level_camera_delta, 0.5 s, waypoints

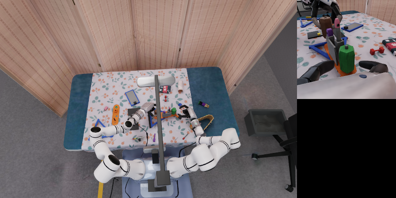R 221 1267 547, -91 27 30, 32 3 95, 47, tips -9 92 127, -21 129 150, -26 82 95, -39 82 75, -56 86 66. L 40 1255 535, 83 50 -26, 31 0 95, 36, tips 17 91 119, 38 129 141, 39 81 90, 54 82 79, 65 87 60. Camera 1359, -2 89 46, 100 2 0

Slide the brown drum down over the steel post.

R500500500500500500507t500500499i500499500 L500512498500500500464t500500500
